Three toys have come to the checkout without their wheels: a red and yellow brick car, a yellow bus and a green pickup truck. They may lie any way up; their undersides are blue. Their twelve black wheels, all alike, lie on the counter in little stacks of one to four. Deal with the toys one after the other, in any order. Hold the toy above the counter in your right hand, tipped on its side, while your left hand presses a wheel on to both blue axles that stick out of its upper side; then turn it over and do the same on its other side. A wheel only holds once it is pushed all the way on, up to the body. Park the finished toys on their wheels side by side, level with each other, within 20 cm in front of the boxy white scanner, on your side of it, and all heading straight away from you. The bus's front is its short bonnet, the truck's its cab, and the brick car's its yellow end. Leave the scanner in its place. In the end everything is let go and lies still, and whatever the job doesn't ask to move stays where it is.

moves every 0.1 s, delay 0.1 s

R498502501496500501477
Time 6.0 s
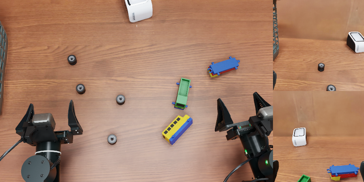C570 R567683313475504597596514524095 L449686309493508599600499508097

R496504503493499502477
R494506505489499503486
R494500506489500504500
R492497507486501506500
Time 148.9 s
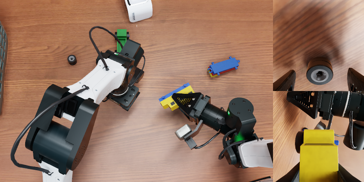C570 R531702321420520556478403502032 L489730323499600497582499442053

L500500500500500500494
L500500500500500500494
L501500500500500500494
L500500500500500500494
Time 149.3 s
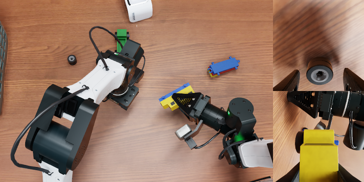C570 R531702321420520556478403502032 L489730323499600497582499442046

L500500500500500500494
L501500500500500500494
L501499500500500500494
L500500500500500500494
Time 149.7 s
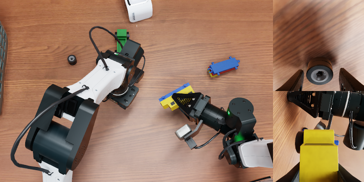C570 R531702321420520556478403502032 L489730323499600497582499442037

L501500501500500500494
L500500500500500500494
L500500501500500500494
L500500500500500500494
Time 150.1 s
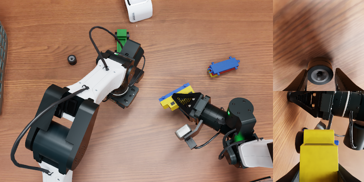C570 R531702321420520556478403503032 L489730323499600497582499442028

L500500500500500500494
L500500500500500500495
L501500500500500500495
L503493506503500499507
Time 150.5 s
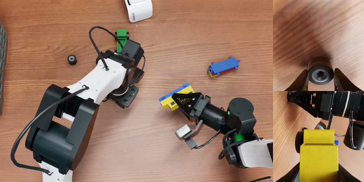C570 R531702321420520556478403503032 L489730323499600497582499442027

L506486512505500498500
L508471504503502497500
L509458495500504498500
L520447491501509494500
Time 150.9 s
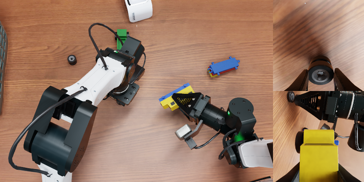C570 R531702321420520556478403503032 L489723322498600497582500442027

L532444495504512490500
L541442493504516486500
L543443490503517485500
L548447488502519485500
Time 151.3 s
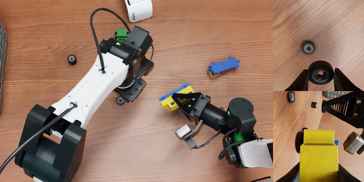C570 R531702321420520556478403503032 L496707322505600501575497434027

L553451486502520484500
L549471486501517486500
L540487487500513489500
L530498488499509492500
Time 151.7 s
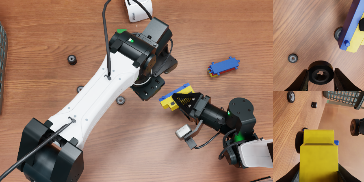C570 R531702321420520556478403503032 L511694319518598502560491421027

L526500493499507493500
L523501493499506495500
L518502494498505496500
L516505496498504496500
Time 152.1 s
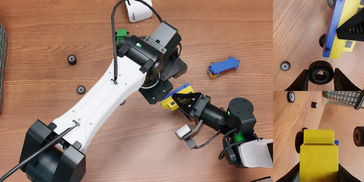C570 R531702321420520556478403503032 L515694317522598502557489418027

L514508499499503497500
L513511498498503497500
L511515495497503499500
L509517494496502499500
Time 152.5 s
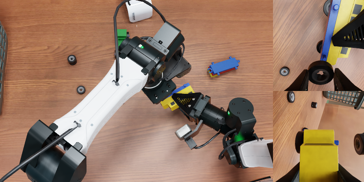C570 R531702321420520556478403503032 L518693318524597504555490417027

L507517493495502500500
L505516492495502501500
L505515492495502501500
L506515492495502501500
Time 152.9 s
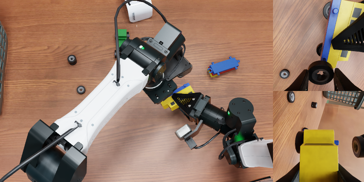C570 R531702321420520556478403503032 L519694319525597505555490417027

L505515492495502501500
L504513494495501500500
L503510496496501500500
L502505498
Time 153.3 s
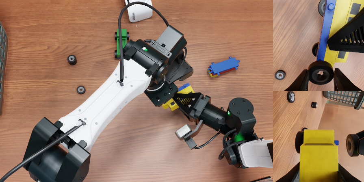C570 R531702321420520556478403503032 L520697317524597501554487417027

hold
hold
hold
hold
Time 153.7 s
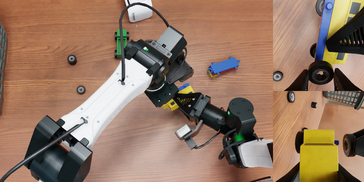C570 R531702321420520556478403503032 L520697316525597500554486417027

L499502501500500501500
L498504501500500502500
L498508501499500503500
L498511501499500503500
L498508501
L498508501499500503500
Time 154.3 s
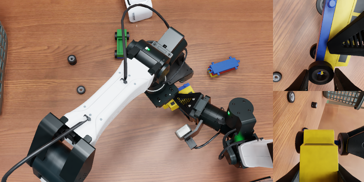C570 R531702321420520556478403503032 L520700316524597498554485417027

L499507501
L499507501
L500508501499500502500
L500509501498500502500
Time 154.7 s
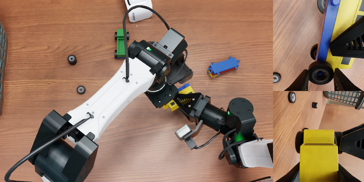C570 R531702321420520556477403503032 L520701316523597497554485417027

L500510501498500502500
L500507501
R499498501 L500506501
R499497501 L499506501
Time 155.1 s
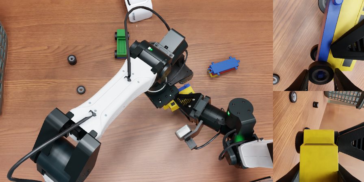C570 R531703321420521557477403504032 L520703316522597496554484417027

R499498501 L499506501
R499498501 L499506501
R499498501 L499506501
R499497501 L499505501
R499497501 L499505501
R499497501 L500505501
R499497501 L499503501
R499497501 L498501501
R499497501 L498501501499500501529
R499497501 L498501501499500501529
L497493500499500501515
L496486500
